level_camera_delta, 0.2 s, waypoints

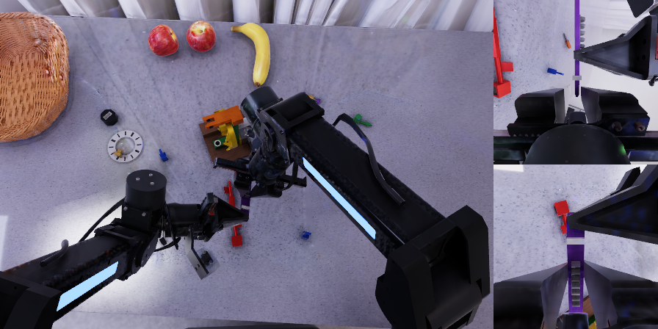R 0 642 170, -33 92 -20, -94 -30 15, 16. L -13 637 122, 93 35 10, 32 -93 20, 15. Camera 766, 0 94 34, 100 0 0

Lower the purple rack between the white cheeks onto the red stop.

R500500500500500500484 L501499501501500501485
